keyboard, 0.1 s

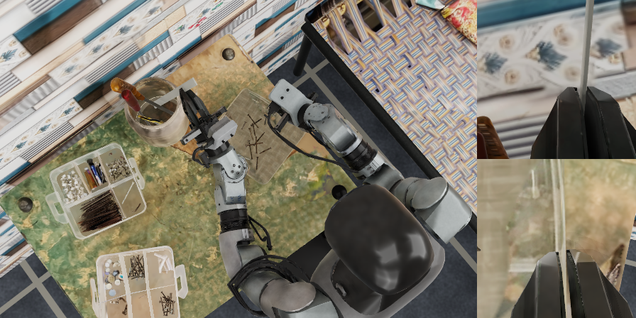R 94 1244 353, -53 75 39, 59 0 81, 2. L -92 1029 320, -47 -45 76, 76 22 61, 2. Camera 1258, 1 98 18, 100 -1 0

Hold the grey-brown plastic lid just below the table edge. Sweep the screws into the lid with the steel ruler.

R> a1 x2 L> x2
